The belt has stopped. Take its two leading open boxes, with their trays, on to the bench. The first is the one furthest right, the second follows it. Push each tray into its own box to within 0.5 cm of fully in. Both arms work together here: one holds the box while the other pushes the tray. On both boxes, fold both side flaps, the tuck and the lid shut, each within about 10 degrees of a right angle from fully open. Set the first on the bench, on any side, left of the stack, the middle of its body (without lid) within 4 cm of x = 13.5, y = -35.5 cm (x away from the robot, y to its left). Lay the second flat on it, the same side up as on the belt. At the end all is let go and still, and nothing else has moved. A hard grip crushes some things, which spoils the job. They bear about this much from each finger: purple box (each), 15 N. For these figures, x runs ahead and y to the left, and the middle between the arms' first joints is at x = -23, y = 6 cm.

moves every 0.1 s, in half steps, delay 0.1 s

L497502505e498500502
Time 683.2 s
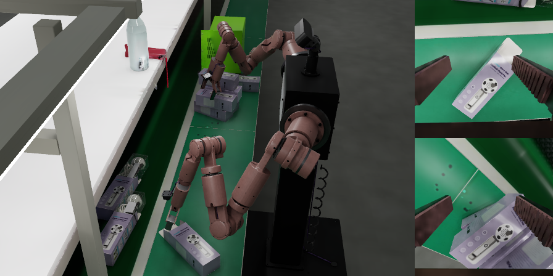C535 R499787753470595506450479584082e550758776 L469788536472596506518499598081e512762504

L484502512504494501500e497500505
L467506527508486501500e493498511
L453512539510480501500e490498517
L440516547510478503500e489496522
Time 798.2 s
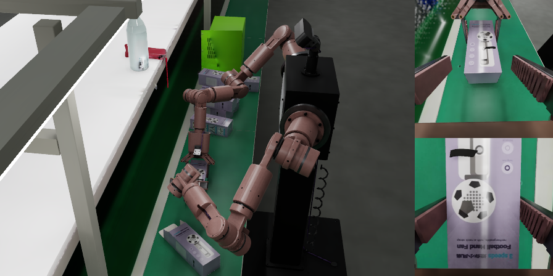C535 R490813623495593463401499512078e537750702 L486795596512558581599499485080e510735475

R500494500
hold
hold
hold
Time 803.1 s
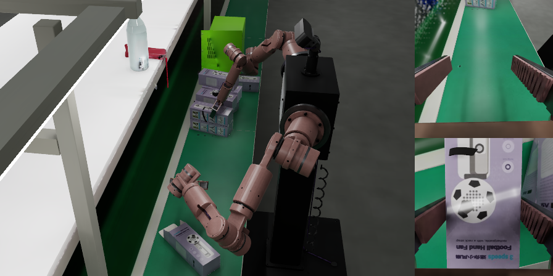C535 R509804736465593513538501592079e556761775 L486795596512558581599499485080e510735475

hold
R500488500
R502476500
R502472498
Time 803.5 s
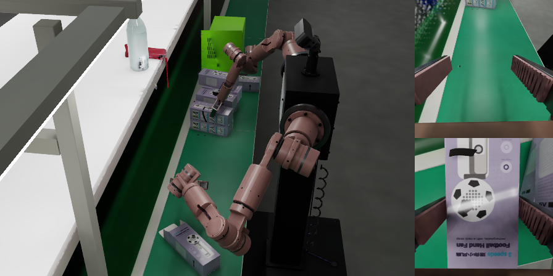C535 R509803737466593514538501592080e554759777 L486795596512558581599499485080e510735475

R502472498e469466508
R500472498e468460515
R500472502
R500478500
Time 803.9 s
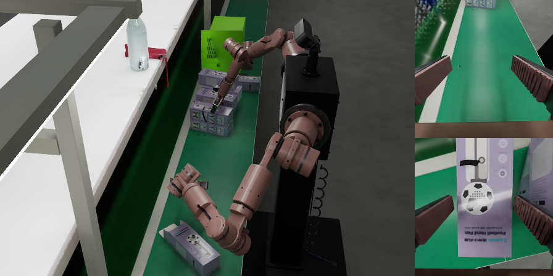C535 R510797736466593513538501593080e549754777 L486795596512558581599499485080e510735475

R497478496e475466508
R497474494e471456510
R498472498
R497474496
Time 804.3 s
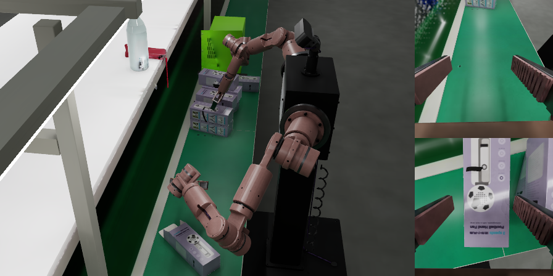C535 R509792735465593513537501593080e544748777 L486795596512558581599499485080e510735475

R497474494
R497472494e475450508
R497472494e476442513
R498470500
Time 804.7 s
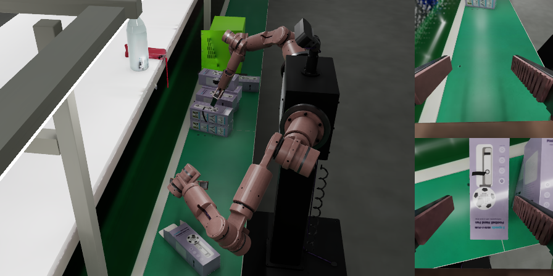C535 R509786733465593513537501593080e539742776 L486795596512558581599499485080e510735475

R500484500
Re497486506
Re499488508
hold
